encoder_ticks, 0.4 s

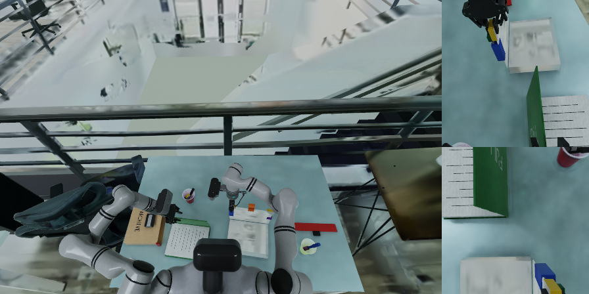R joints 88 88 -124 -64 -95 -100 156, 358 -67 202, 0 1 -100, 99 -13 0, 13. L joints -30 -56 94 102 72 87 -120, 292 193 238, 7 -48 -88, -98 12 -14, 30. Camera -72 -48 1233, 62 4 -78, 2 -100 -3
3048,3045,642,1325,971,905,3823,13,1711,1413,3118,3208,2871,3037,688,30

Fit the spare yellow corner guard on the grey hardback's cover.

3050,3048,641,1332,971,904,3816,27,1711,1413,3118,3208,2871,3037,688,30
